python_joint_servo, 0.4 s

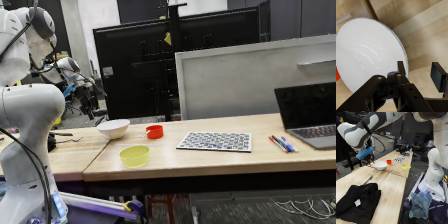R joints 43 30 -15 -94 -12 104 47, 550 225 119, -13 -44 -89, 21 86 -46, 40. Camera -376 -596 375, 90 37 -23, 36 -93 -11
arm.servo_j([0.743, 0.521, -0.263, -1.635, -0.204, 1.809, 0.828])
arm.gripper.move(0.040)

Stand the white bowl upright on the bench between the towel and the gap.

arm.servo_j([0.727, 0.573, -0.270, -1.546, -0.210, 1.765, 0.802])
